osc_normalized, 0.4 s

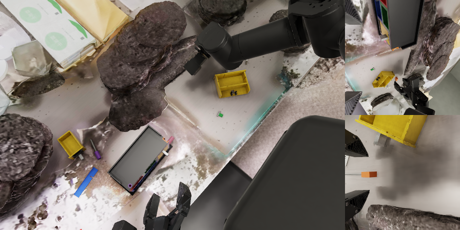R 419 -467 50, -5 -47 -88, 99 -11 0, 59. L 210 43 196, 49 -74 -46, -31 -64 70, 108. Camera 178 68 946, 22 -23 -95, -72 -69 0

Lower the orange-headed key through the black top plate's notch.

[-0.002, -0.003, 0.001, 0.001, 0.002, 0.000, -0.12, 0.000, 0.000, 0.000, 0.000, 0.000, 0.000, -0.99]
